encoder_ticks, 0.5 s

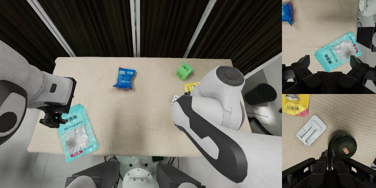R joints -12 -11 15 -155 5 145 21, 399 -233 145, 0 0 -100, -92 -39 0, 6. L joints 0 -41 0 -153 1 112 44, 330 249 310, 0 2 -100, -100 1 0, 85. Camera 217 -19 775, 36 2 -93, 6 -100 0
1914,1926,2217,280,2110,3695,2283,6,2043,1584,2043,306,2060,3324,2550,85

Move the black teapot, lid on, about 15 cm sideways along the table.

1908,1959,2219,275,2095,3732,2291,0,2043,1584,2043,306,2060,3324,2550,85
